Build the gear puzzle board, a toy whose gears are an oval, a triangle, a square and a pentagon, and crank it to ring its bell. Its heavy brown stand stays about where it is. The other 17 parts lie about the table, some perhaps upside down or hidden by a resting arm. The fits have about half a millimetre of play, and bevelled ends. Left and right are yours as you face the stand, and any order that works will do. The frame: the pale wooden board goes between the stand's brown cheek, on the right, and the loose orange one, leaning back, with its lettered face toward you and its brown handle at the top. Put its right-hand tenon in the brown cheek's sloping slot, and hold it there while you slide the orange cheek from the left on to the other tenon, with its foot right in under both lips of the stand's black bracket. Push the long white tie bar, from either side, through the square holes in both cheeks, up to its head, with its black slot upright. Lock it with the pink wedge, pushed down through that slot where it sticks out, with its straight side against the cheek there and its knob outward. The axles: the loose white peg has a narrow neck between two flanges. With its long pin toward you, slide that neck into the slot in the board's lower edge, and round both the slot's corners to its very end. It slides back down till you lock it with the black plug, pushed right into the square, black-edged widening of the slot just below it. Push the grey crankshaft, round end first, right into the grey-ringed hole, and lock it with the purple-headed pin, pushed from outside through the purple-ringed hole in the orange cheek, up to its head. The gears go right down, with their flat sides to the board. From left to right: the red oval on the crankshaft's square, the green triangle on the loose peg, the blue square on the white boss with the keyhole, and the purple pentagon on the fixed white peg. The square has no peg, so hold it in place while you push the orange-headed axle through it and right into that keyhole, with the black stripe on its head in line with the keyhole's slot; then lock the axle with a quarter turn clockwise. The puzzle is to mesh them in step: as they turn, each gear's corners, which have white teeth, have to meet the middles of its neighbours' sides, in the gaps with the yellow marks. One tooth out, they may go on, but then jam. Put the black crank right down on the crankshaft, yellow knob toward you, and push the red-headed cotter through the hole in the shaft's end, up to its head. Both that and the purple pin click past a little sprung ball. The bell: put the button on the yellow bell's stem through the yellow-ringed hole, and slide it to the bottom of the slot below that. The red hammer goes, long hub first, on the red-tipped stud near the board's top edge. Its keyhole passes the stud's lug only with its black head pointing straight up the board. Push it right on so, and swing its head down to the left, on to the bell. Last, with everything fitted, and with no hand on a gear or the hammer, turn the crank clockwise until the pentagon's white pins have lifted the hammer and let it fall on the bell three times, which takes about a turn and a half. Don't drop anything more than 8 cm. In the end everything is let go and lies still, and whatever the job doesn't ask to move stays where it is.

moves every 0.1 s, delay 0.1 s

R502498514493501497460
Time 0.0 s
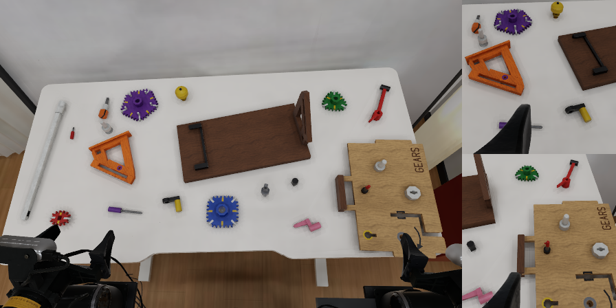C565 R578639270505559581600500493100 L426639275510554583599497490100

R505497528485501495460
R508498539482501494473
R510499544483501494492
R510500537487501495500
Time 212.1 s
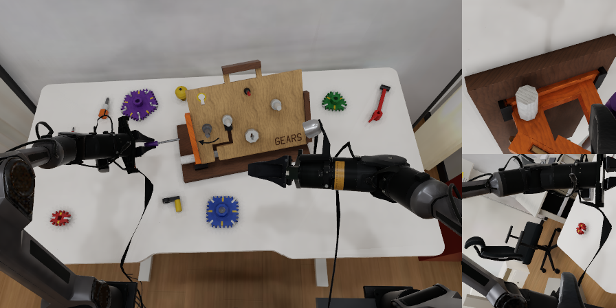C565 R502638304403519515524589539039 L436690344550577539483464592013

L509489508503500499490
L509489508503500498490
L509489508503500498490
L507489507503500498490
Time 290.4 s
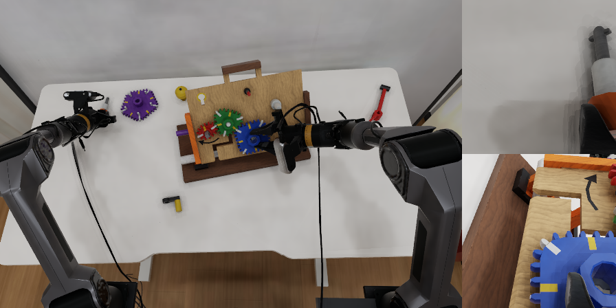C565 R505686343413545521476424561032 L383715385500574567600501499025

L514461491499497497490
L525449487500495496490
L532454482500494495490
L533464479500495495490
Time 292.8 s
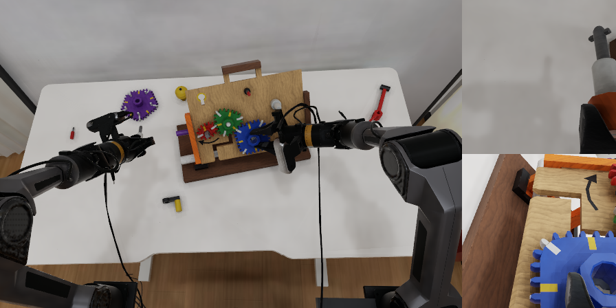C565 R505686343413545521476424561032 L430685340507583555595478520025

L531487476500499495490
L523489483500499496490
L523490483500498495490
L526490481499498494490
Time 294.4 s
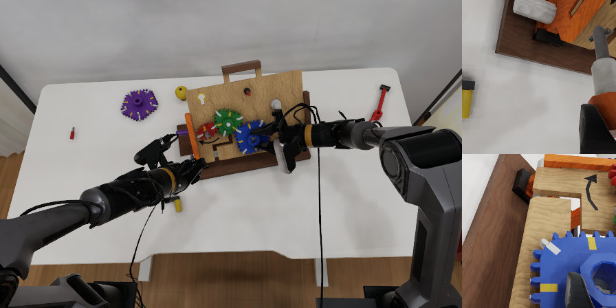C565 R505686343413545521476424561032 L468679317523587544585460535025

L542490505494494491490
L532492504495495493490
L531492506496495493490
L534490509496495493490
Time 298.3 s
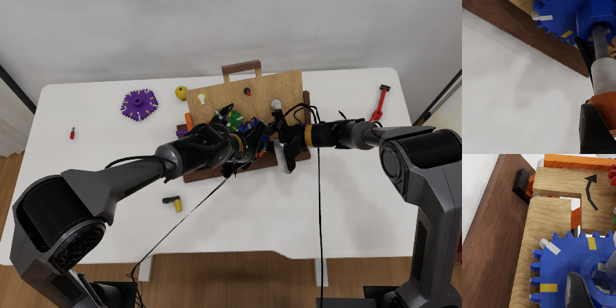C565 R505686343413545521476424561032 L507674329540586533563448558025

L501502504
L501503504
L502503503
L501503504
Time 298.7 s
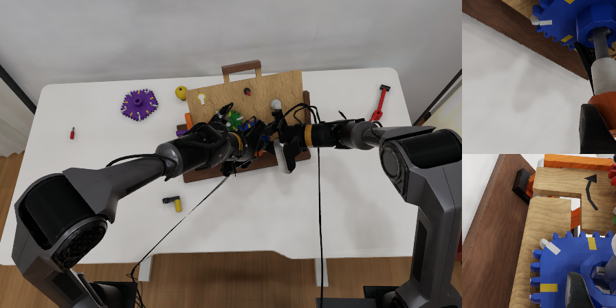C565 R505686343413545521476424561032 L507675330540586533563448558025

L501503504
L500504505
L500506506502499500490
L500506507
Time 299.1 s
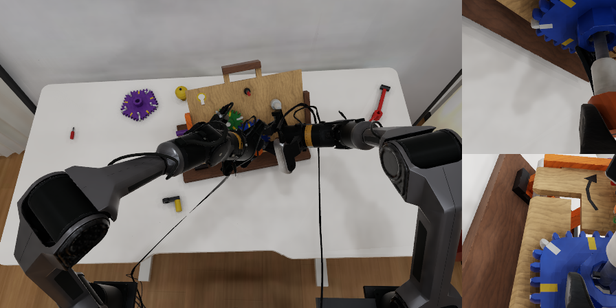C565 R505686343413545521476424561032 L507676331540585533563448558025

L500506507
L499506507
L499505506
L500504504
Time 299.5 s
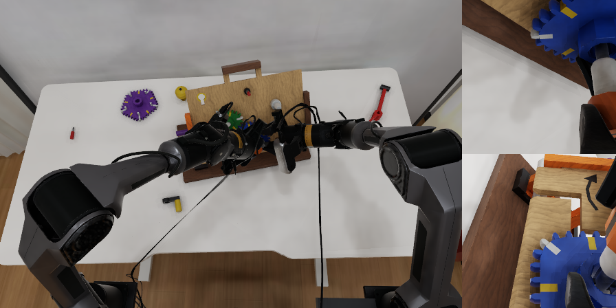C565 R505686343413545521476424561032 L506678333540585534562448558025

L500503504
L500502504
L500503504
L500503504
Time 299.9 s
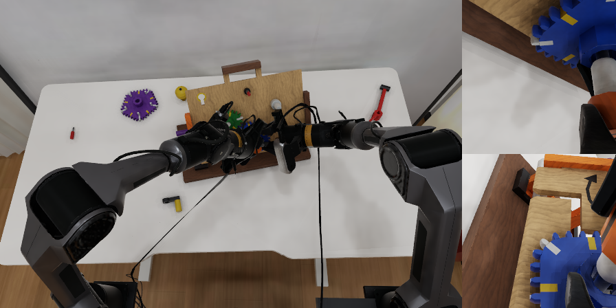C565 R505686343413545521476424561032 L506678334539585534563448557025

L500503504
L500503504
L500503503
L500504505
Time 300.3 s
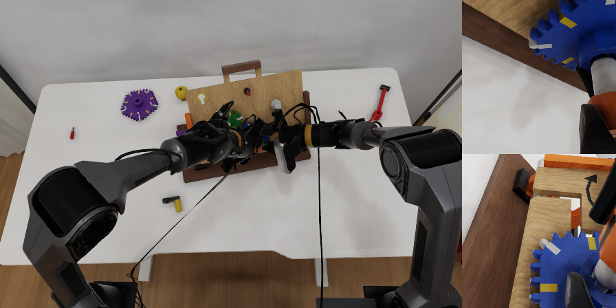C565 R505686343413545521476424561032 L506679334540585534563448557025

L499505506
L499506507
L499506507
L499505506
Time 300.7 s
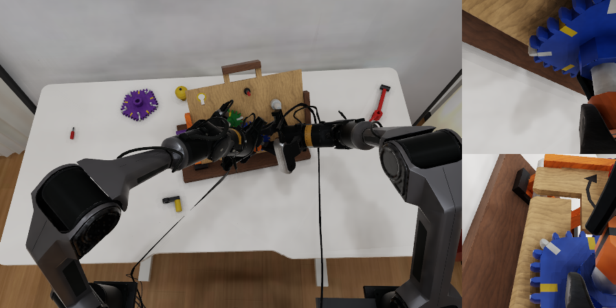C565 R505686343413545521476424561032 L506681336540585534563448557025

L499505506
L499506507
L499505506
L499503504
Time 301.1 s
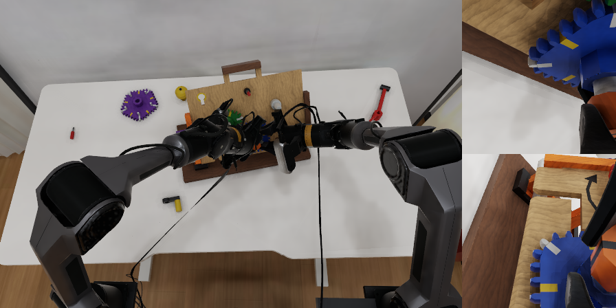C565 R504686343413545521476424561032 L506682338540585534563448557025

L500502502
hold
hold
hold
hold
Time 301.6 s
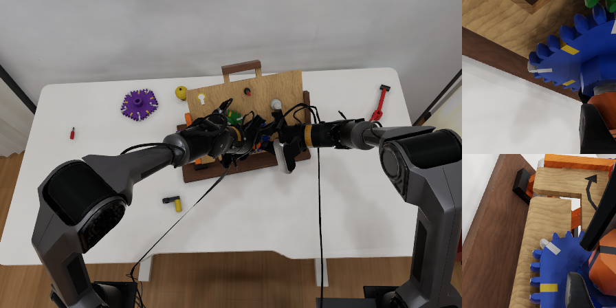C565 R504686343413545521476424561032 L506682338540585534563447557025

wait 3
R500500501
R501501501
R500500500500500500537
R499499499500500500537
R499499499500499500530
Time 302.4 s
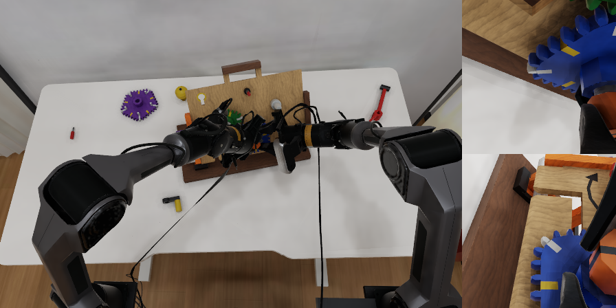C565 R505686343414546521475425561048 L506682338540585534563447558025

R498496497500499502510
R498496497
R497496497
R497496497
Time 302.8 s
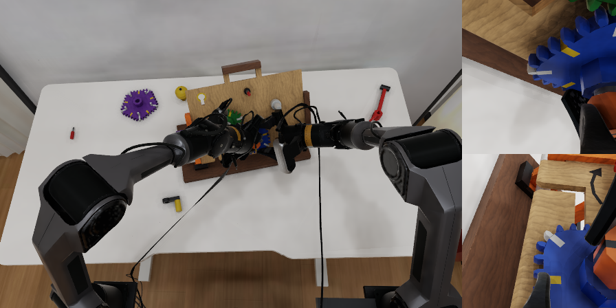C565 R505687343414546522474424560067 L506683338540585534562447558025

R498496497
R498496497
R498496498
R499498498
R499499498
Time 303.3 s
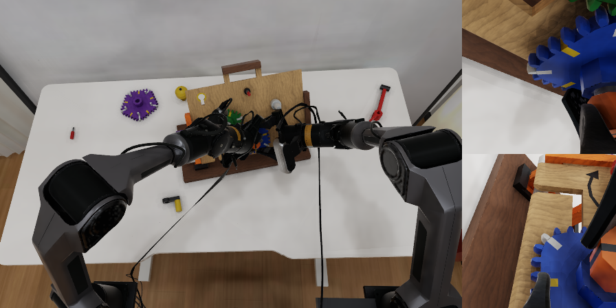C565 R505686343413545521475424560067 L506683338540585534562447558025

hold
hold
L498502502
L497504504
L497505505
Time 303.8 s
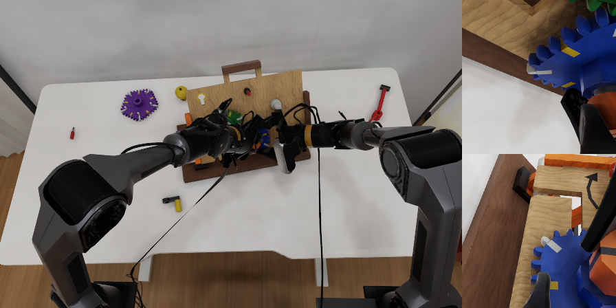C565 R505686343413545521476424561067 L506683339540585534562447558025

L497505505
L497504503
L498503502
L497504503500500502490
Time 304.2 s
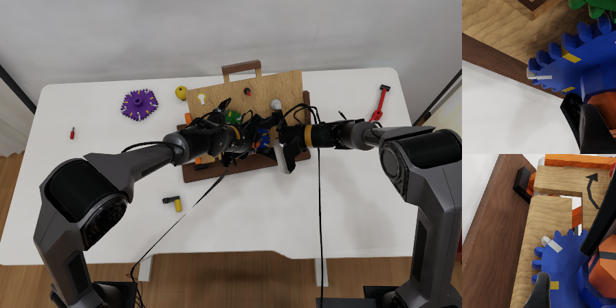C565 R505686343413545521476424561067 L505683339541585534562447558025

L496505503
L496505503
L496505503
L496505503
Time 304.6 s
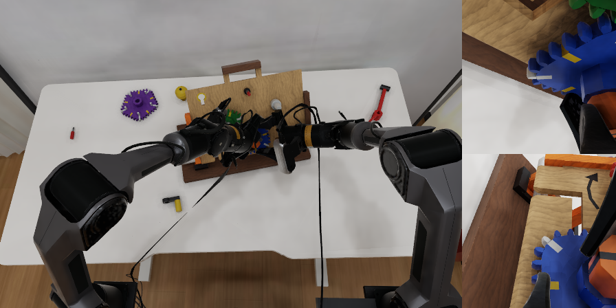C565 R505686343413545521476424561067 L505683339541585534561447558025

L496505503
L496505503
L496505503
L496505503
L496505503
R511494498 L496505503
R523489497 L496505503
R531481500499505499474 L499502501500501502523
R536477504499510498474 L502499499500501501523
R531479505499510498487 L503499497500501501519
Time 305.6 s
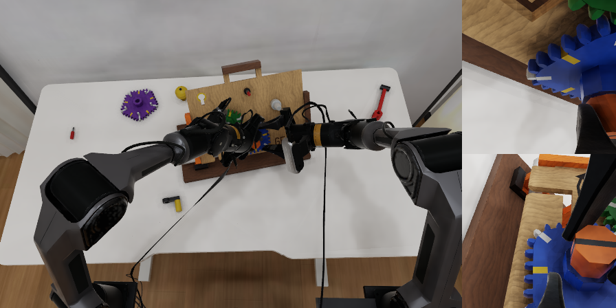C565 R512680342414544525479424561043 L505683340540585535562447558044

R530479508498515498500 L503498496
R531477512497520497500 L504498495
R534475513497524498500 L504499495503508506500
R535474514497526499500 L504499495505514511500
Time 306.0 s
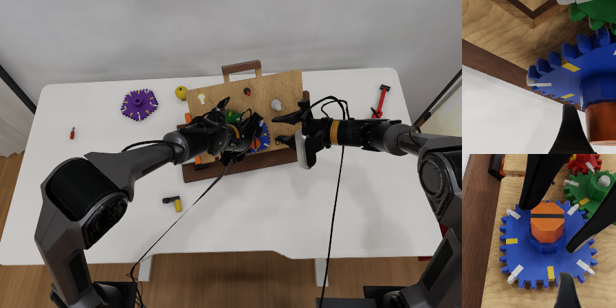C565 R520671344420546539488425565042 L505683341540585535562447558048

R536477512496526500500 L504500495507518516500
R537479512495526501500 L503502494507519518500
R538483513495526501500 L502502493508519519500
R539486514495526502500 L502502494508519520500
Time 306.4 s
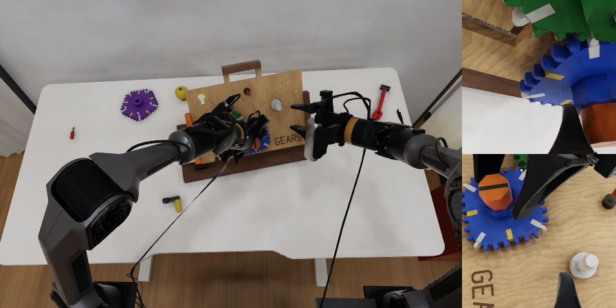C565 R530662347433547557507427568042 L505683341532587536578454541048

R539490516495526503500 L501502494508519520500
R540492518495526504500 L501502495508518520500
R541496520495526504500 L501502495508517520500
R541498522494526504500 L501501495509517521500
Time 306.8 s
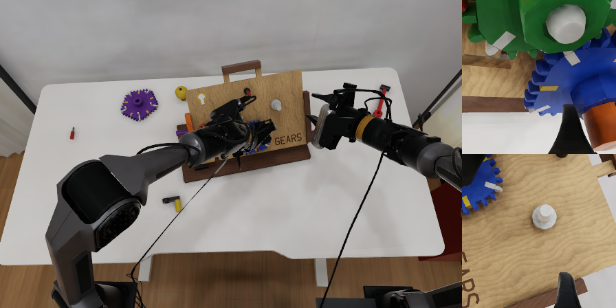C565 R541658351448547572528430566042 L505684341522589540592468521048

R542501522494526504500 L500500495509517521500
R543503522493525505500 L500500496509516521500
R543502521494525505500 L500500497509515521500
R542502520494524505500 L500500497510515521500
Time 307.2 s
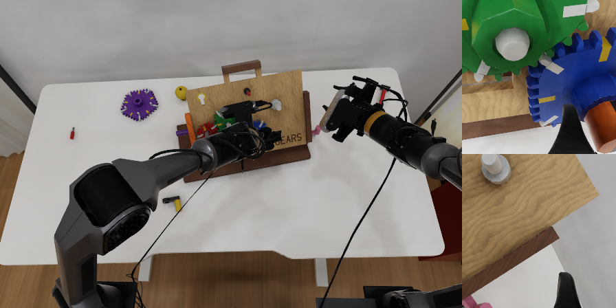C565 R553659357466550580548436560042 L505684341511588546599486503048

R541505516492524506500 L499499497510515522500
R541508514492523506500 L499498497510514522500
R539511510490523507500 L500498498510514522500
R537513507489523508500 L499498498511513522500
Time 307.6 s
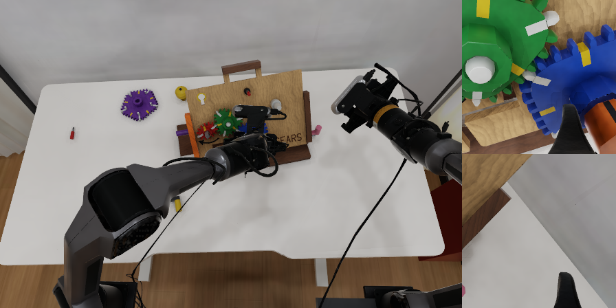C565 R564660360483554582567445550042 L505684341501584555599507486048

R535514504489522509500 L499497499511513522500
R533515502489522509500 L499497499511513522500
R531515500489521510500 L499496499511513522500
R530515499489521510500 L499496498512512522500
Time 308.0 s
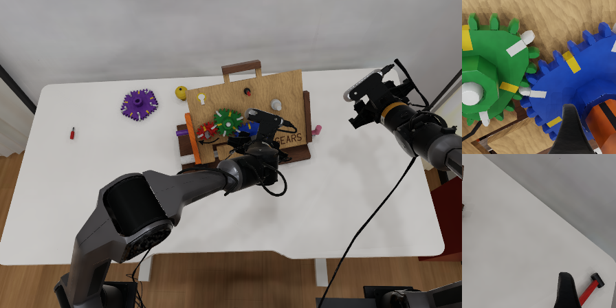C565 R573663360495561579580456540042 L505685341494577563593527476048

R529516499489521510500 L499496498512512522500
R529516500489522510500 L498497498512512523500
R529517503490522510500 L498498497509508517500
R529519506490523509500 L497498497505504510500
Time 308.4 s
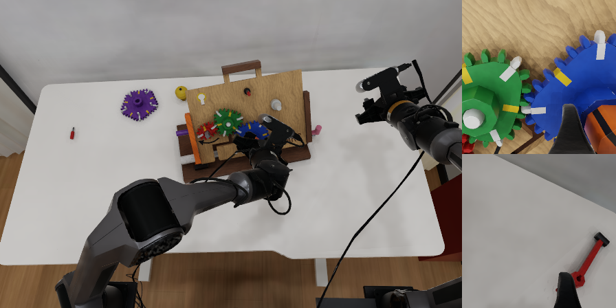C565 R581668360505570571593471522042 L506684341488566574580551468048

R528521509491523509500 L497497497503502505500
R528523512491523508500 L497497497502500504500
R528527515491522507500 L498497496501500503500
R528530517491521507500 L498497497501500503500
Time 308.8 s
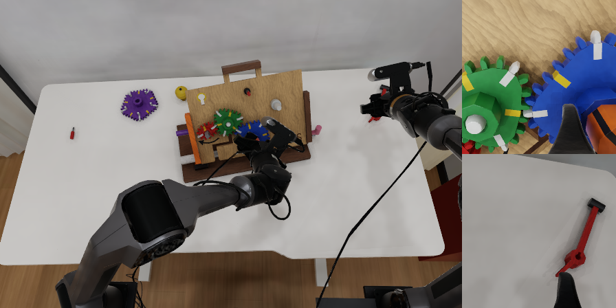C565 R587673363513576564598482502042 L506684341487565575578553467048

R526534517490521508500 L499497497
R523536516490521510500 L499498498
R516526510493515507500 L499499499
R513525507493513507500
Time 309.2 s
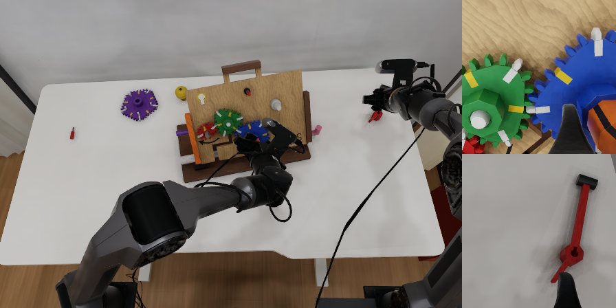C565 R594685369517584552598491481042 L505684341486564576577555468048

R511524507494512506500
R511524507494512506500
R510520504494510504500
R509517502495508504500
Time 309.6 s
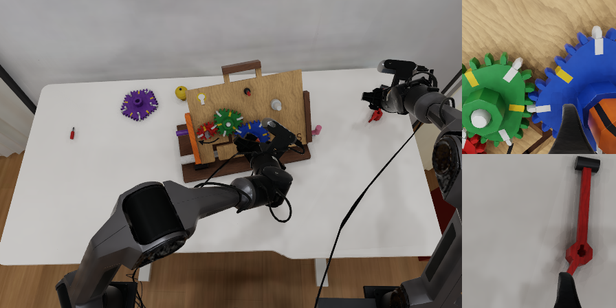C565 R596692371517588545596497471042 L505684341486564576577556468048

R508515502496507503500
R508514501496507503500
R508513501496506503500
R508512501496506502500
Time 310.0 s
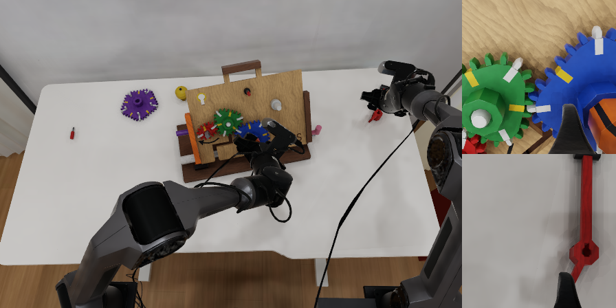C565 R596696372516589542594499465042 L505684341486564576577556468048

R508512501497506502500
R507512500497505502500
R507510500497504502500
R507506500497503501500
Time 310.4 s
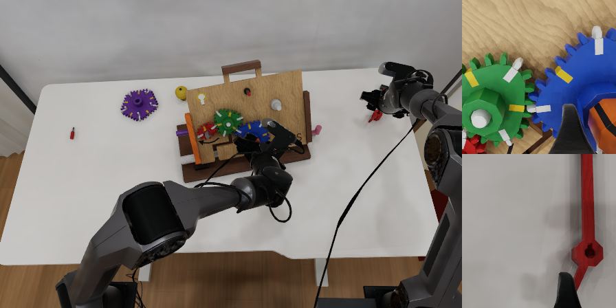C565 R597698372516590540592501462042 L505684341486564576577556468048

R507504499498502500500
R506503499
R506503499
R506503499
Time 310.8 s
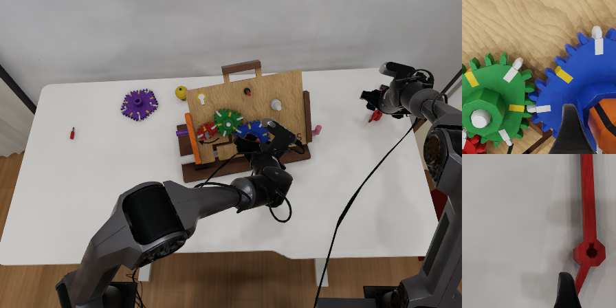C565 R597699372515591539592502460042 L505684341486564576577556468048

R506502499
R504501499
R502501500
hold
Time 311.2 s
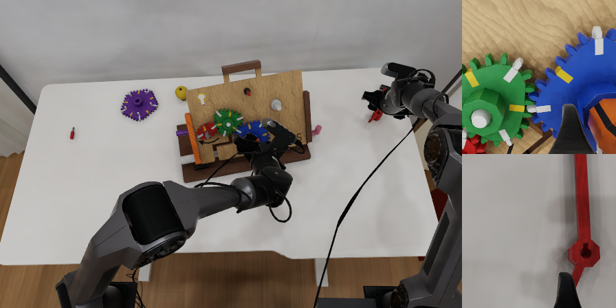C565 R598700372515591538591502459042 L505684341486564576577556468048

hold
L500499500
hold
L500500500500500500460
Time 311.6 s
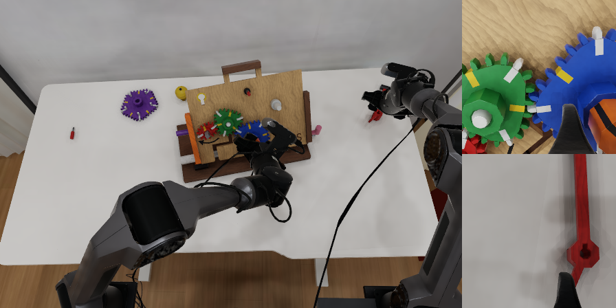C565 R598700372516591537591501459042 L505684341486564576577556468048

L500500499500500500460
L500500499500500500467
L500500500500500500475
L500500499500500500475
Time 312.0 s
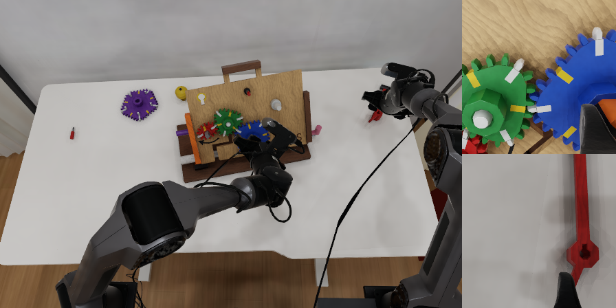C565 R598700372516591538591501459042 L505684341486564576577556468025

L500500500500500500475
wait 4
L498502501500501502490
L496504502499502504490
L495504502499502504490
L496504502498506509490
L496504502497510514490
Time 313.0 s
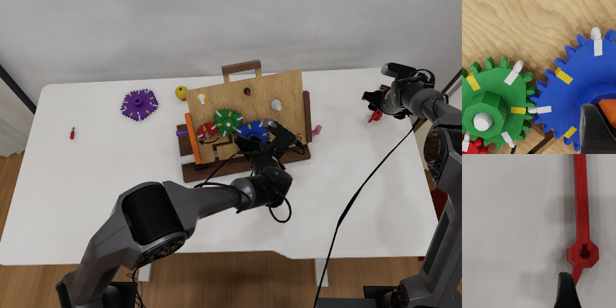C565 R598700372516591538591501459042 L505684341486563576573558465025

L496503502496514518490
L496503502495515520490
L496503502495515520490
L496503502495514519490
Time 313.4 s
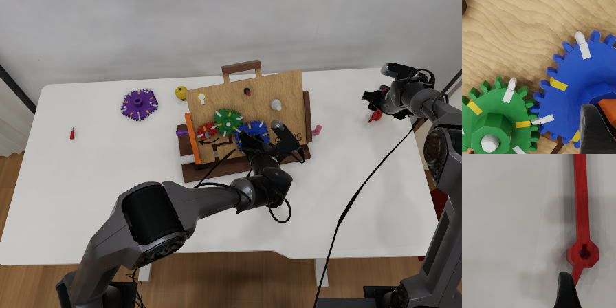C565 R598700372516591538591501459042 L505684341486563576555569453025

L496503502495514519490
L496503502495513519490
L496503503495513519490
L496503503495513518490
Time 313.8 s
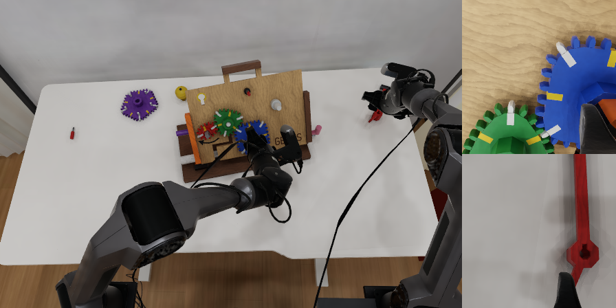C565 R598700372516591538591501459042 L505684341487563576526577441025

L495503503496513518490
L496503503496513518490
L496503503496513519490
L496503503495513519490
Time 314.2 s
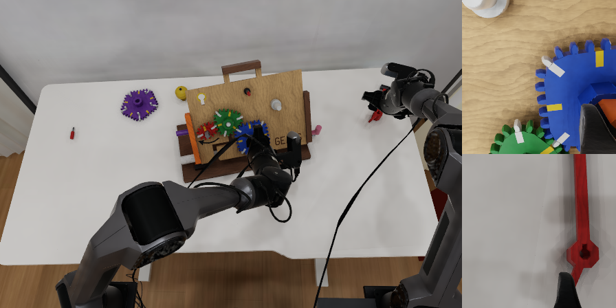C565 R598700372516591538591501459042 L505684340487563576499577436025

L496503503495513519490
L496502503496513519490
L496502503496513519490
L496503503496513519490
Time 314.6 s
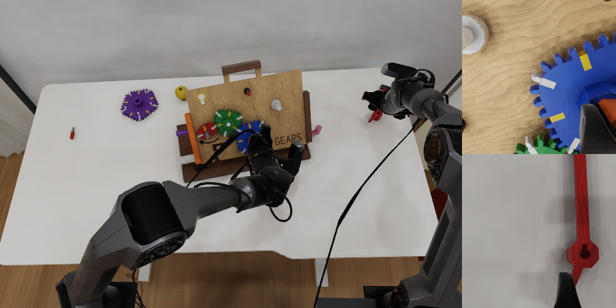C565 R598700372516591538591501459042 L505684340487564576472571436025

L496502503496513519490
L496502503496513519490
L496502503497509514490
L496502503498504509490
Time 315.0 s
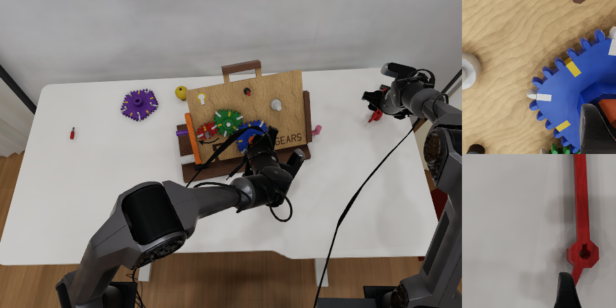C565 R598700372516591538591501459042 L505684340487564576448561440025

L496502503498503508490
L496502503498505509490
L496502503498506510490
L496502503498505510490
